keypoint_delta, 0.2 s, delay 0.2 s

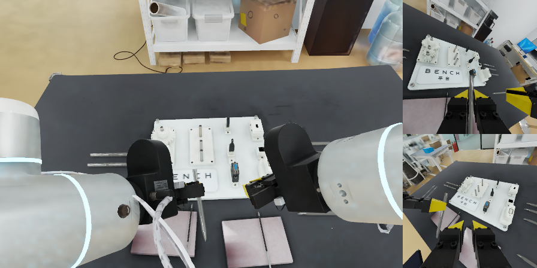R 85 440 255, -47 79 40, 82 21 54, 13. L -16 456 262, 50 69 52, 85 -50 -16, 8. Camera 592, -1 75 66, 100 1 0

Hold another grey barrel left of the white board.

R511519501515528422496521453 L441485543409560480427547449
